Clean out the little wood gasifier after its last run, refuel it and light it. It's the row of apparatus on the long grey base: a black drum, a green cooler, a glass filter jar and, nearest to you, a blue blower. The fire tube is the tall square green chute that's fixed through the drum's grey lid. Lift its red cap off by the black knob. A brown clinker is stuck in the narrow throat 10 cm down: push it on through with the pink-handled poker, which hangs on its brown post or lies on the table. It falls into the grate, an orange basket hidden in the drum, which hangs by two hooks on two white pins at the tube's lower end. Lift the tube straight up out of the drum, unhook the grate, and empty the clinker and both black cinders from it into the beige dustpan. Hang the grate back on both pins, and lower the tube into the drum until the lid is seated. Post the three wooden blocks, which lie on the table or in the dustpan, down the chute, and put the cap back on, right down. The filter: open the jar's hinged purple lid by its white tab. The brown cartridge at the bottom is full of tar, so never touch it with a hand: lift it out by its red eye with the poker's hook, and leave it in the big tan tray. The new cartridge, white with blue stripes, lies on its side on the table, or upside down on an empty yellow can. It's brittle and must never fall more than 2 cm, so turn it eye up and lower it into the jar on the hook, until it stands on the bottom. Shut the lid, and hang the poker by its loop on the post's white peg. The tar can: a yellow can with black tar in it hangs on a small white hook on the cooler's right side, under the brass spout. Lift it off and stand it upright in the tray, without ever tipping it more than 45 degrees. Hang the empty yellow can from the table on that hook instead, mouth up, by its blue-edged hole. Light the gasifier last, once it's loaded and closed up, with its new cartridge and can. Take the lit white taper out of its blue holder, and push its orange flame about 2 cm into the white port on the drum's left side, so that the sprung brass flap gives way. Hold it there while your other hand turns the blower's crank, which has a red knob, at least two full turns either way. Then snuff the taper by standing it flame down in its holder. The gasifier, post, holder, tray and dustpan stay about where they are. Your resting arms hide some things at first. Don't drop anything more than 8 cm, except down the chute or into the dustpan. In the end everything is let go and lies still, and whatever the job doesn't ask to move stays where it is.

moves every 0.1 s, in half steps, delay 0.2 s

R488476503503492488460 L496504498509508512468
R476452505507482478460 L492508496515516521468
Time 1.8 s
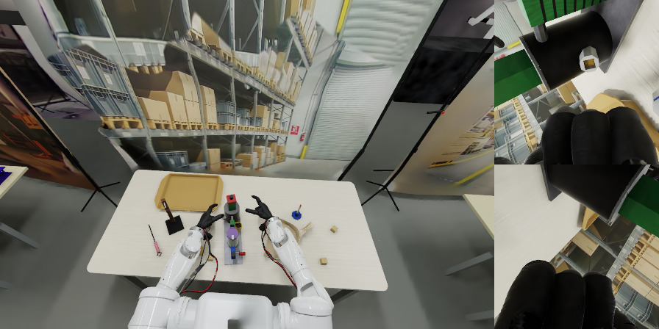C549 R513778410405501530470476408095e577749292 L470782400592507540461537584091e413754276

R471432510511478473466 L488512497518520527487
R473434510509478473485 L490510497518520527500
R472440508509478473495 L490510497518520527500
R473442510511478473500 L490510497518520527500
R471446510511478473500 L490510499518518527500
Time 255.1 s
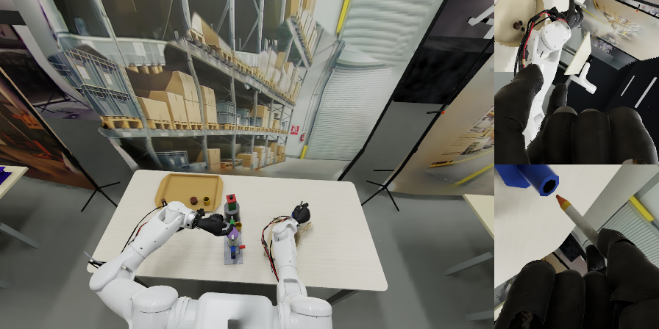C549 R590785420499509600400501499007e553753295 L486736363563576517576444468024e385721301

R500520500
R500518500
R500522498
R500518500
R500514500
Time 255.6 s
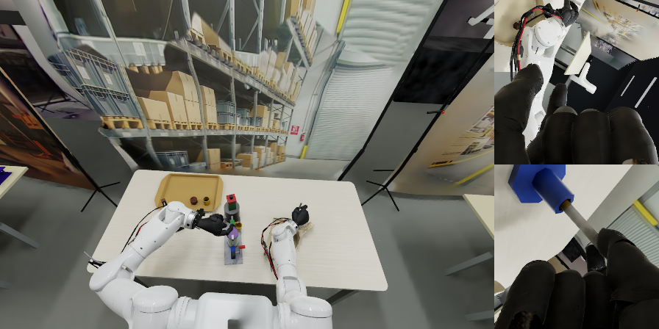C549 R590790420499509600400501499007e553752298 L486736363563576517576444468024e385721301

R500512500
R498514500
R498516500
R500510500
hold
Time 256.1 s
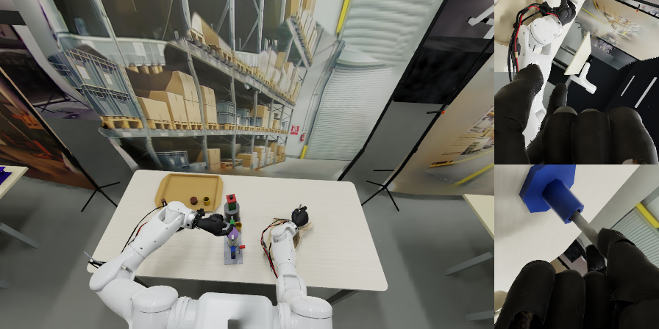C549 R590793420499509600400501499007e553751299 L486736363563576517576444468024e385721301

hold
hold
R500500500500500502527
R500500500500500500527
R500500500500500500512
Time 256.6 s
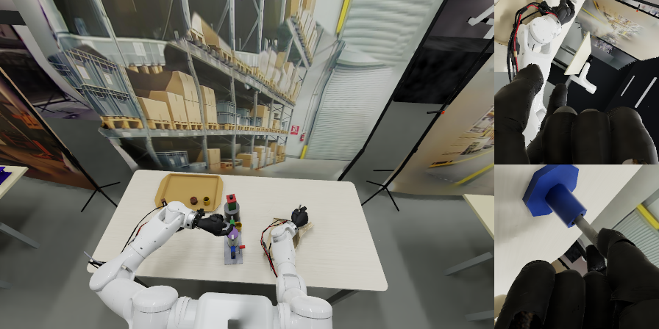C549 R590794420499510600400500499011e553751300 L486736363563576517576444468024e385721301

hold
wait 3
R499490474
R499478448
R500470436
R500462438
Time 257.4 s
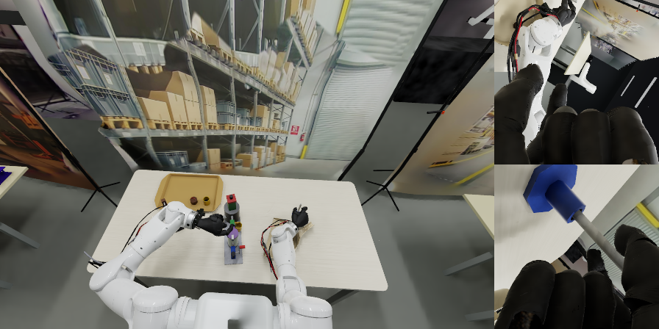C549 R590792418499509600400499499028e553752296 L486736363563576517576444468024e385721301

R499446446
R499436452
R498458472
R497486490
R496502498
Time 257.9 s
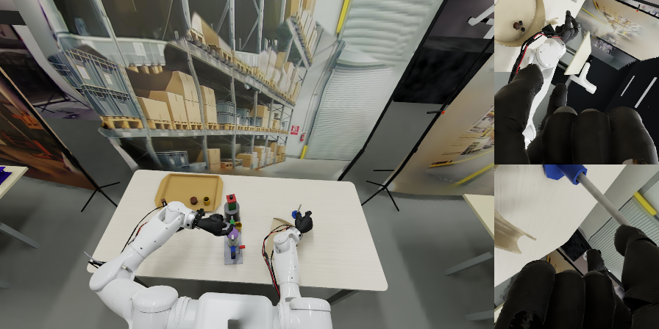C549 R590780405499509600400499499028e554758278 L486736363563576517576444468024e385721301

hold
hold
hold
hold
hold
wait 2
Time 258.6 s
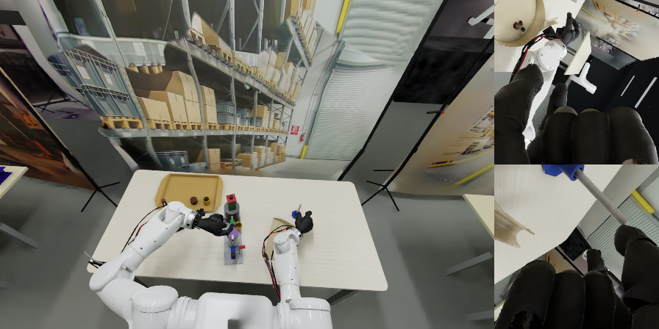C549 R590779404499509600400500499028e554758277 L486736363563576517576444468024e385721301

hold
hold
hold
hold
hold
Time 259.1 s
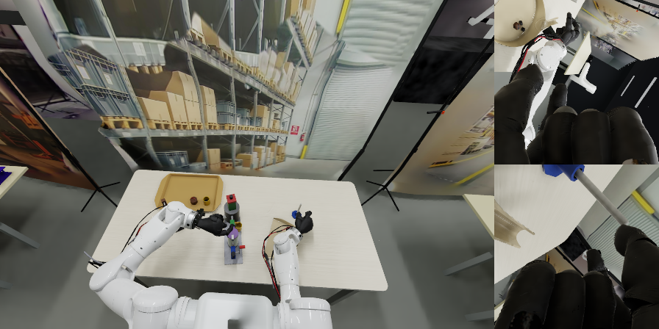C549 R590779404499509600400500499028e554758277 L486736363563576517576444468024e385721301

done
